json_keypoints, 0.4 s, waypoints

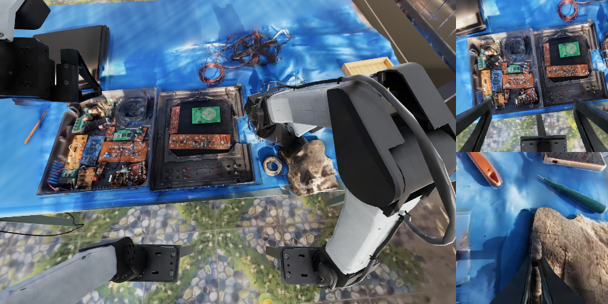R 327 -214 13, 13 -68 -72, -91 -37 18, 10. L 272 269 311, 47 -1 -88, -3 -100 -1, 98. Camera 56 0 541, 42 1 -91, 1 -100 -1
{"right": {"points": [311.2, -132.5, 99.6, 340.5, -208.7, 10.4, 313.0, -219.7, 15.8]}, "left": {"points": [215.2, 269.8, 417.0, 269.9, 209.8, 310.7, 273.4, 328.0, 311.6]}}

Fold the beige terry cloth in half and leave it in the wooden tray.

{"right": {"points": [267.7, -140.4, 178.4, 295.1, -221.7, 94.0, 276.9, -229.1, 97.6]}, "left": {"points": [215.2, 269.8, 417.1, 269.9, 209.8, 310.8, 273.5, 328.0, 311.7]}}
